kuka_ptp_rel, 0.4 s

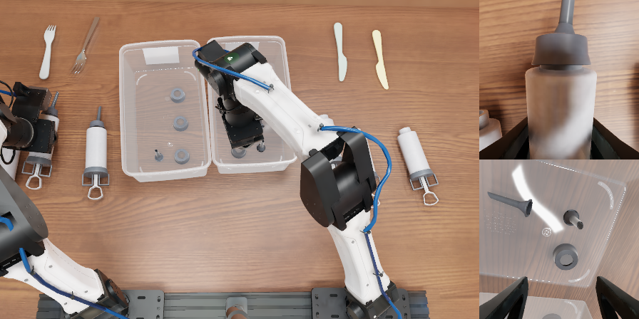R joints 36 133 118 -80 2 108, 355 -6 78, -5 -8 -99, -95 -29 8, 60. L joints 31 110 72 -39 10 36, 356 427 46, 29 -3 -96, -11 -99 0, 43. Camera 22 35 892, 32 -4 -95, -1 -100 4

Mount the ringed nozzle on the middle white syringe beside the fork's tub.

R: PTP_REL {A1 0.05, A2 2.73, A3 2.83, A4 -2.02, A5 -1.24, A6 3.34}
R: GRIP(59.9)
L: PTP_REL {A1 -0.65, A2 2.66, A3 1.73, A4 -1.24, A5 -1.68, A6 -0.44}
L: GRIP(36.4)
